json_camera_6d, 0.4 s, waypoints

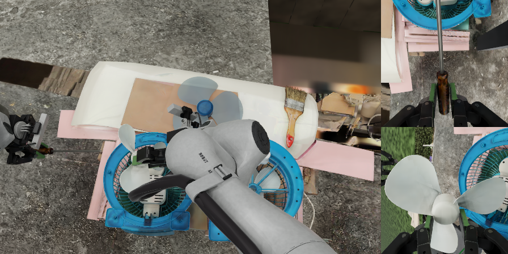R -115 86 975, -74 19 65, 68 22 71, 39. L -397 62 1038, 30 41 86, -12 91 -39, 19. Camera 1261, 0 -40 -92
{"right": {"position": [-0.115, 0.086, 0.975], "rotation": [0.003, -0.957, 0.291, 0.675, 0.217, 0.705], "gripper": 0.039}, "left": {"position": [-0.397, 0.062, 1.038], "rotation": [0.946, -0.017, -0.325, -0.118, 0.912, -0.393], "gripper": 0.019}}

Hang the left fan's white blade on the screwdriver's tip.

{"right": {"position": [-0.120, 0.076, 0.950], "rotation": [0.063, -0.961, 0.269, 0.406, 0.271, 0.873], "gripper": 0.000}, "left": {"position": [-0.397, 0.062, 1.038], "rotation": [0.946, -0.017, -0.325, -0.119, 0.912, -0.393], "gripper": 0.000}}
